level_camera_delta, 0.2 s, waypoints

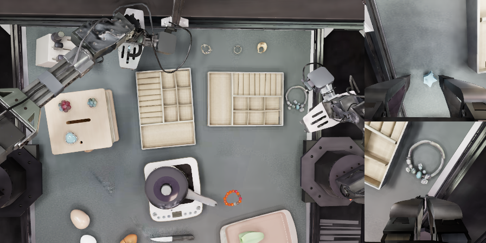R 429 811 -38, 1 100 -3, 87 0 49, 0. L -73 855 153, 1 100 0, -13 0 -99, 44. Camera 868, 7 99 -7, 100 -7 0

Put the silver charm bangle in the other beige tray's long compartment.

R498503503501504500528 L497507498499500501456
